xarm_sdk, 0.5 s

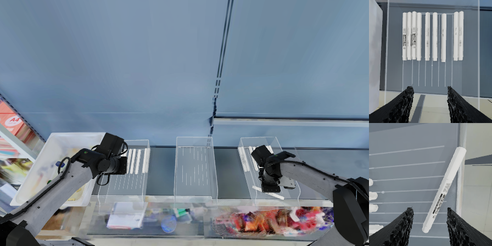R 281 -320 52, 8 -21 -98, -99 5 -9, 43. L 313 319 159, 41 3 -91, 5 -100 -1, 44. Camera -67 38 890, 65 1 -76, 1 -100 -1
right.set_servo_cartesian([280.9, -320.2, 52.1, -174.8, -11.8, -93.8])
right.set_gripper_position(393)
left.set_servo_cartesian([313.1, 319.3, 159.1, -179.6, -24.3, 2.8])
left.set_gripper_position(401)

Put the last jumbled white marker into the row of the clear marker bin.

right.set_servo_cartesian([274.2, -322.8, 25.0, -179.9, -14.3, -92.3])
right.set_gripper_position(394)
left.set_servo_cartesian([313.0, 319.5, 159.3, -179.7, -24.2, 2.8])
left.set_gripper_position(405)
